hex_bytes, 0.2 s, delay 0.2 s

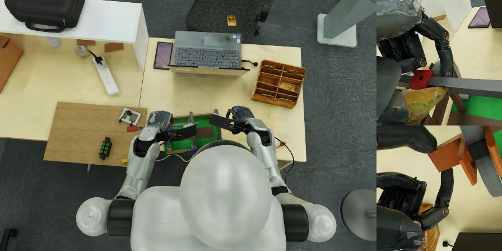R 167 1187 424, -36 93 -3, -7 0 100, 20, tips 29 113 123, 18 142 135, 2 107 74, -19 110 78, -39 109 74. L -67 1161 402, 21 98 2, 11 0 -99, 11, tips 56 -118 110, 55 -136 126, 28 -105 67, 7 -114 72, -12 -119 68. Camera 1323, 0 94 33, 100 0 0

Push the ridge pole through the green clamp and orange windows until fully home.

800800800800800800FFF80080080080080080080080080080080080080080080082F80080C8037FC7F1FFF800800800800800800800800800800800800800800800
